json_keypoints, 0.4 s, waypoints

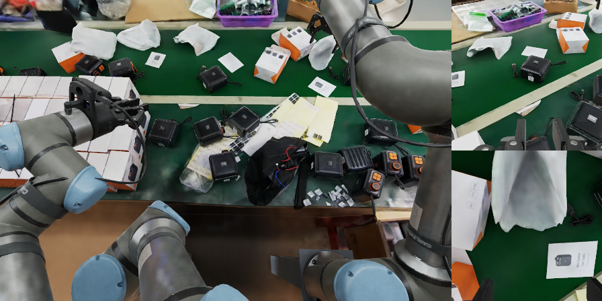R 781 -331 120, -10 1 -99, -62 -78 5, 88. L 437 262 233, 71 -41 -58, -50 -87 0, 30. Camera 76 8 752, 40 2 -92, 2 -100 -2
{"right": {"points": [793.3, -332.7, 239.2, 814.5, -288.9, 117.0, 747.9, -373.3, 122.6]}, "left": {"points": [352.1, 311.1, 302.0, 424.6, 240.7, 232.7, 449.5, 283.8, 232.8]}}

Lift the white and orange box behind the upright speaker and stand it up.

{"right": {"points": [826.7, -232.8, 217.3, 827.4, -173.4, 100.0, 777.0, -268.4, 100.8]}, "left": {"points": [352.0, 311.0, 302.0, 424.4, 240.5, 232.6, 449.4, 283.8, 232.7]}}
